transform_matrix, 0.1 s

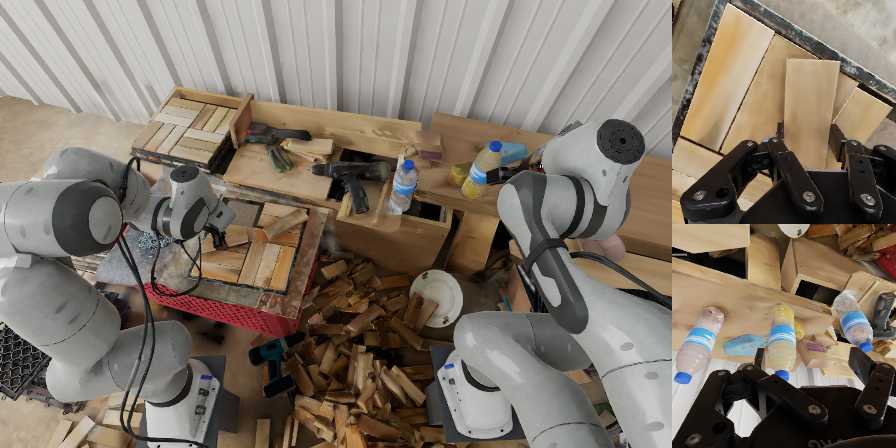R 348 -441 398, 47 0 -88, 1 100 0, 87. L 423 320 44, 0 0 -100, 97 23 0, 48. Camera -173 -32 1104, 52 -1 -86, -4 -100 -2
right matrix: -0.881 0.014 0.473 0.348 0.014 1.000 -0.003 -0.441 -0.473 0.004 -0.881 0.398; gripper: 0.087
left matrix: -0.231 0.973 0.003 0.423 0.973 0.231 -0.002 0.320 -0.002 0.003 -1.000 0.044; gripper: 0.048

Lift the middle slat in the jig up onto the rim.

right gripper: 0.088
left matrix: -0.230 0.973 0.002 0.423 0.973 0.230 -0.002 0.320 -0.002 0.002 -1.000 0.058; gripper: 0.008
